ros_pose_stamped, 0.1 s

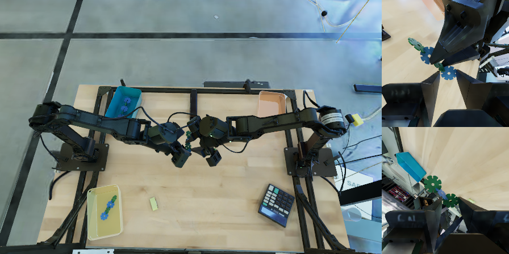R 3 24 185, 2 71 -70, -71 -49 -51, 32. L -24 40 185, -2 -70 -71, -71 -49 50, 31. Camera -305 16 1027, 42 1 -91, 2 -100 0
right_pose: {position: {x: 0.0028, y: 0.0238, z: 0.1845}, orientation: {x: -0.851, y: 0.358, z: 0.138, w: 0.358}}
right_gripper: {position: 0.0316}
left_pose: {position: {x: -0.0239, y: 0.0404, z: 0.1846}, orientation: {x: 0.852, y: -0.359, z: 0.139, w: 0.354}}
left_gripper: {position: 0.0314}

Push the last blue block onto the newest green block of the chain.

right_pose: {position: {x: 0.0012, y: 0.0237, z: 0.1838}, orientation: {x: -0.852, y: 0.356, z: 0.142, w: 0.356}}
right_gripper: {position: 0.0255}
left_pose: {position: {x: -0.0193, y: 0.0407, z: 0.1846}, orientation: {x: 0.852, y: -0.358, z: 0.143, w: 0.354}}
left_gripper: {position: 0.0263}
